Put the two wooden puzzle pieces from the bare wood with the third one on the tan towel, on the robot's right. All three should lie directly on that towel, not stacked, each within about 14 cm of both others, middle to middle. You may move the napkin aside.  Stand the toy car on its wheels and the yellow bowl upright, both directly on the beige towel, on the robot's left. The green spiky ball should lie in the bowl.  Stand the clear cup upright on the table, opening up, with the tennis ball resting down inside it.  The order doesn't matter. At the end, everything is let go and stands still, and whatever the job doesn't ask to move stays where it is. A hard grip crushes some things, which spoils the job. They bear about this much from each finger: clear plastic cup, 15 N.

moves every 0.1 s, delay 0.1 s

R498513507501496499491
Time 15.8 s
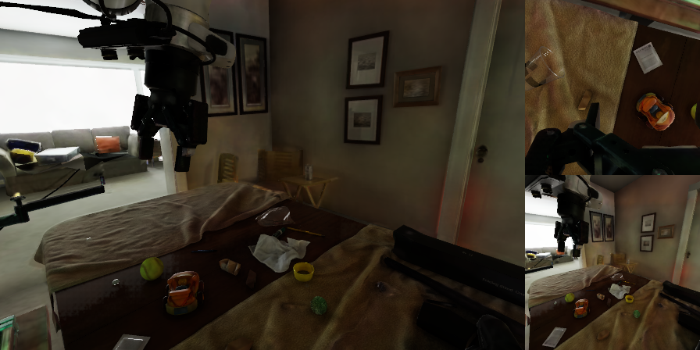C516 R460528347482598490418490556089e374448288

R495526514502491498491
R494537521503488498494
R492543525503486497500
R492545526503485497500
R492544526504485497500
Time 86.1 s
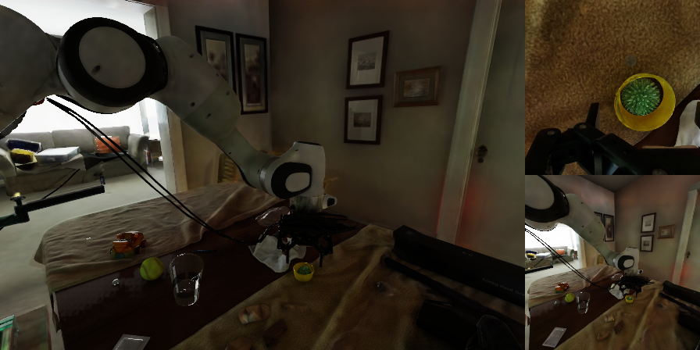C516 R528615407499600499402499520089e442491350

R503512502
R503510501
R502510501
R502511500
R503509501
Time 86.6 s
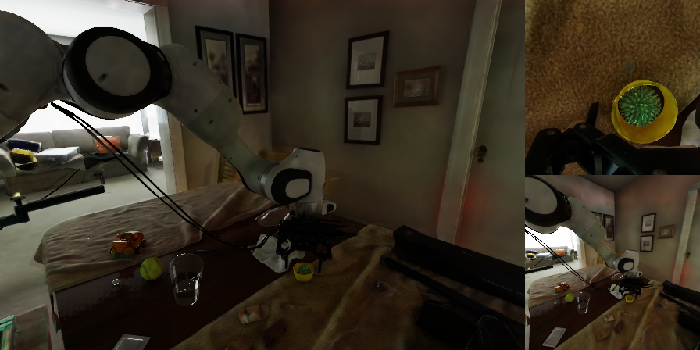C516 R527619407498600498402498520089e443493351

R504507502
R505504502502500497500
R505503503502500497500
R505502502502500497500
R505503502502500497500
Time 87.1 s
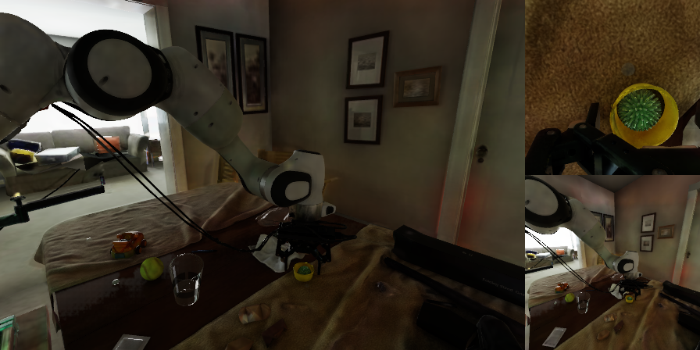C516 R527620407498600498402498520089e443493351

R503503501
R501503500
R499501499
hold
R499499499
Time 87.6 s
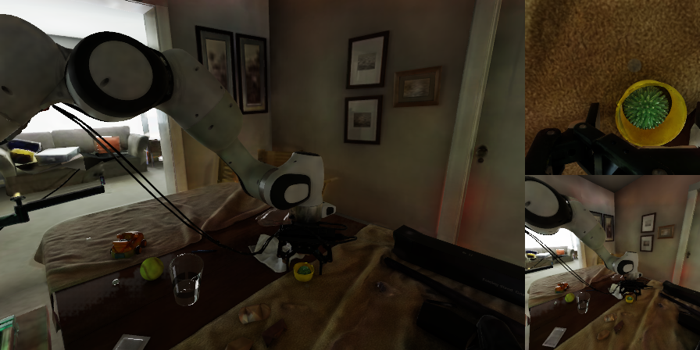C516 R529621407501600500402501520089e443494351

R499498499
R499498499
R499498499
R499498499
R499498499
R499498499
R499498500500500501460
R499498500500500501460
R499498499500500501460
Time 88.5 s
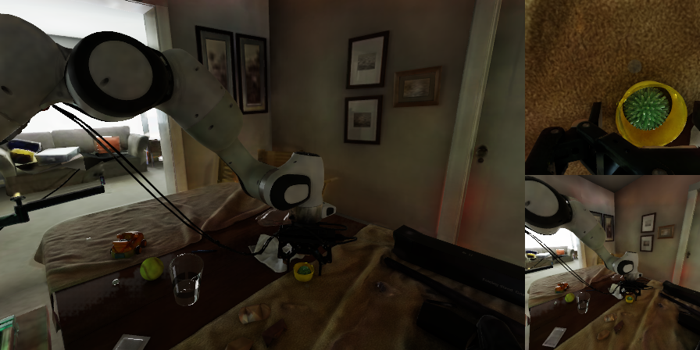C516 R529621407500600500402500520080e443494351

R498499499499500501460
R498499499499499501460
R498500499499499501460
R498500499499499501460
R498500499499499501460
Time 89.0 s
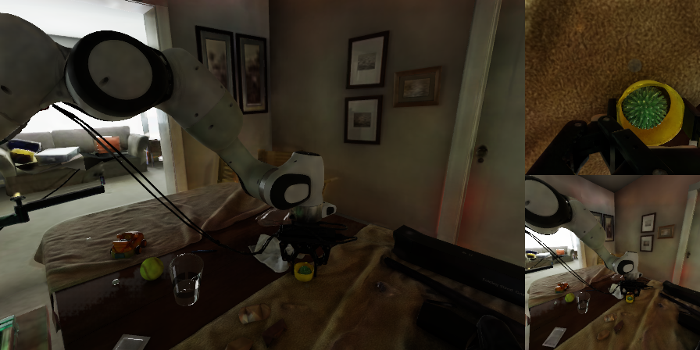C516 R529621407500600500402500520059e443494351

hold
hold
hold
hold
R501481500
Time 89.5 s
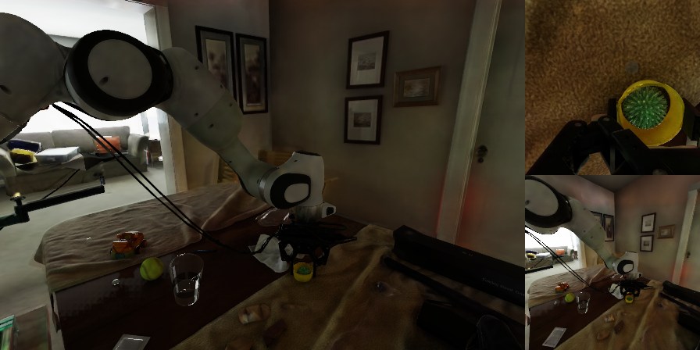C516 R528621407499600500402499520059e443493351

R501463500
R490450506
R479445510500498499490
R465461514499497499490
R455479516499497499490
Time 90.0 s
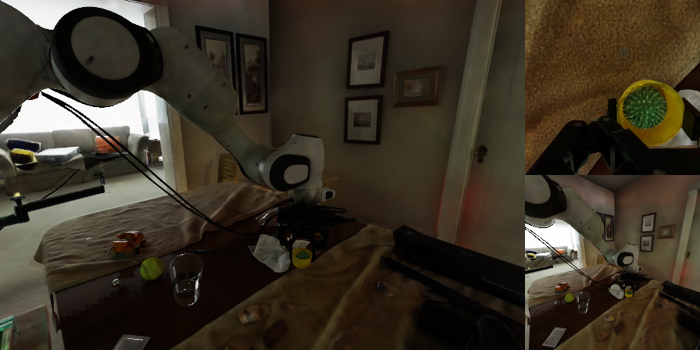C516 R526608410499600501402499518059e440487350

R451495515498497499490
R463503509
R467504510499499497490
R469503512500499496490
R466502515500499496490
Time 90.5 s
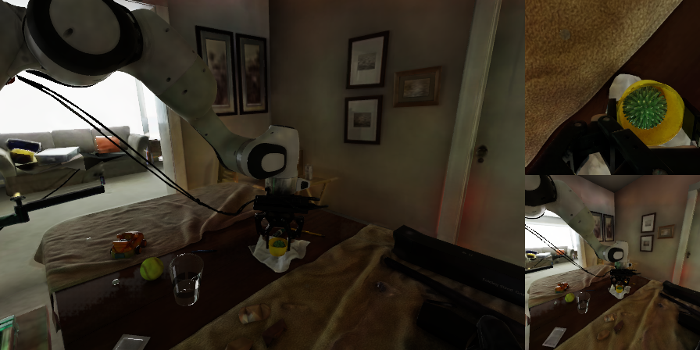C516 R509605417496600500401496512059e433479351

R473500513500499495490
R471500514500499495490
R470500515501499495490
R466501517501499496490
R474500514501499496490
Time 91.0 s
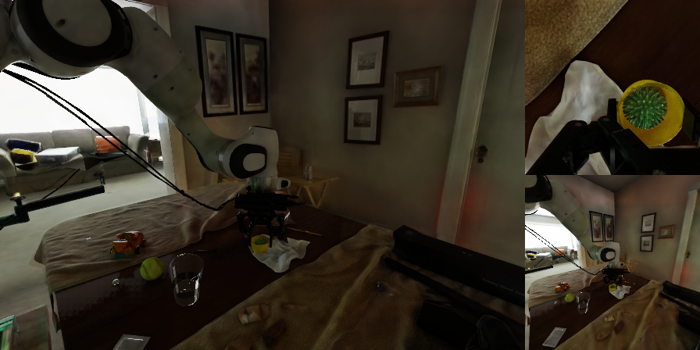C516 R496606423496600499400496509059e428476352

R472500515501499496490
R471500516501499495490
R466501518501499495490
R474500515501499495490
R472500516501499496490
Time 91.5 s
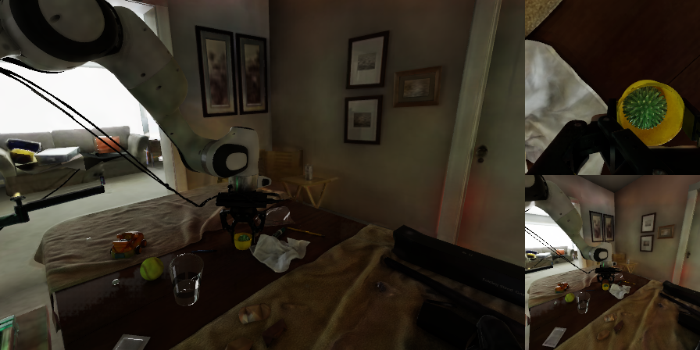C516 R482606429496600499400496505059e423474354

R471500517502499496490
R468500520502499496490
R475500516502499496490
R473500517501499496490
R471501518501499496490
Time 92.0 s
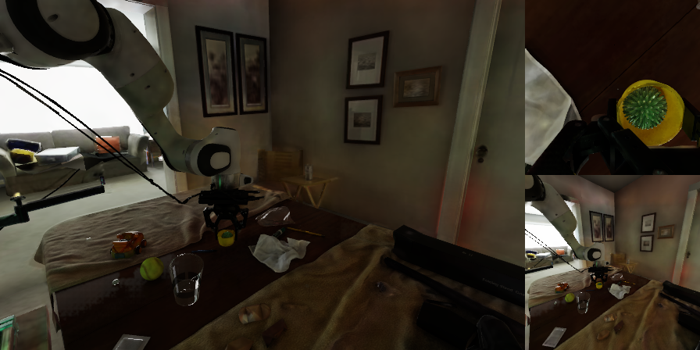C516 R469607435496600498400496500059e418473356

R467501521502499496490
R474501517502499496490
R473501518502499496490
R472501519502499496490
R468501521502499496490
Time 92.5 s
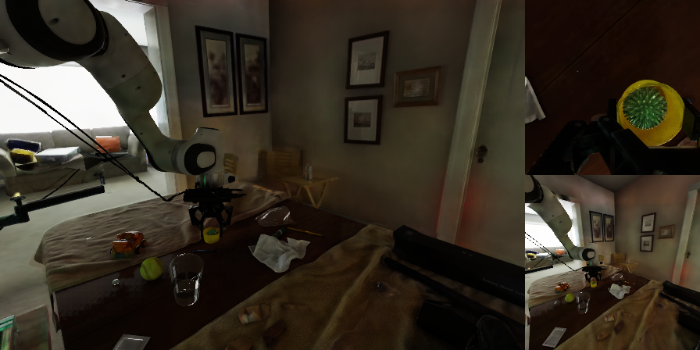C516 R456607441496600498400496496059e413472358

R475501518502499496490
R473501519502499496490
R472502521503499496490
R468502523503499496490
R475502520503499496490
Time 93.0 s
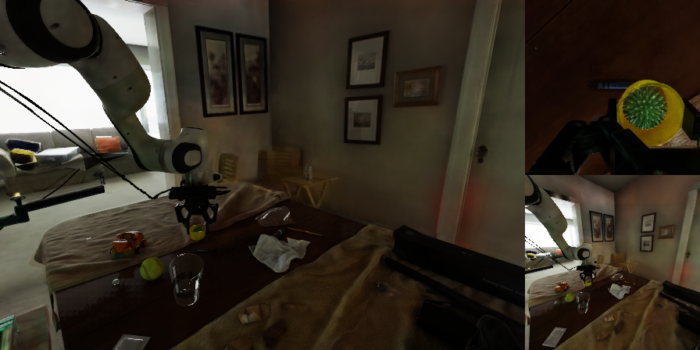C516 R443607447497600498400497492059e409472360

R473503521502499496490
R472504523502499496490
R468505526502499497490
R475505524503499497490
R474507526503499497490
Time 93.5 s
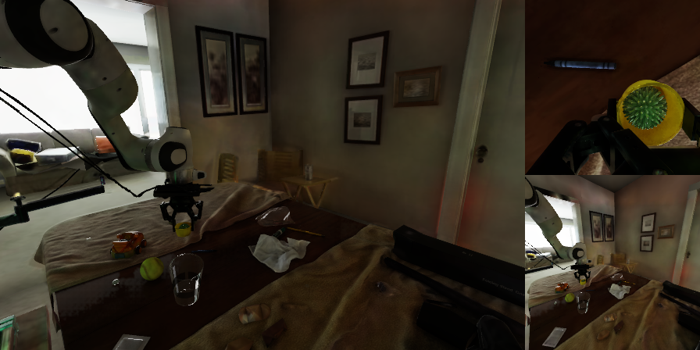C516 R429607452497600498401497488059e404472361

R474509528502499497490
R472510531502499497490
R476511529502499497490
R484518524502500497490
R493524520502501497490
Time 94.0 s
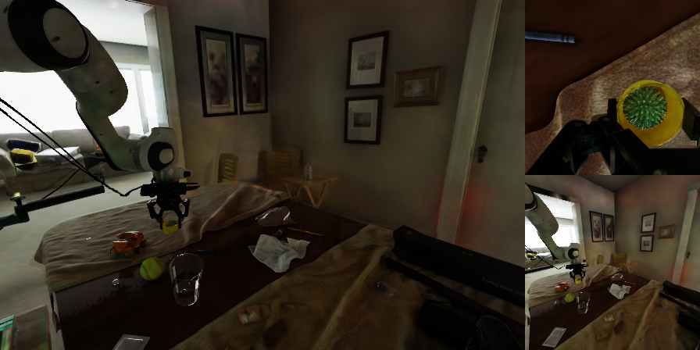C516 R415608459498600498401497484059e400474364

R500527517502502497490
R502526517502502497490
R503524518503502497490
R502520518503501497490
R502517518503501497490
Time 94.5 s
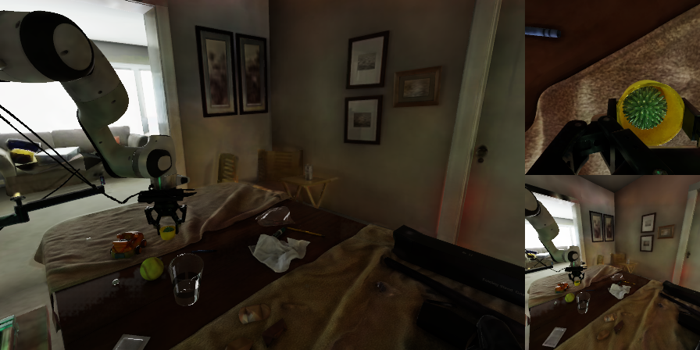C516 R413614459498600497401497484059e400478367

R502516517503502497490
R502516517503502497490
R502516517503502497490
R503514516503502497490
R503511515504502497490
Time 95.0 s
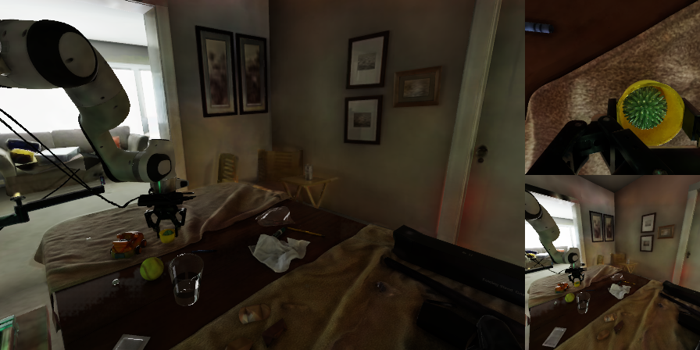C516 R412618460498600497401497483059e400480369

R504509515504502497490
R505507514503502497490
R505507513503502497490
R505507513503502497490
R504507512503501498490
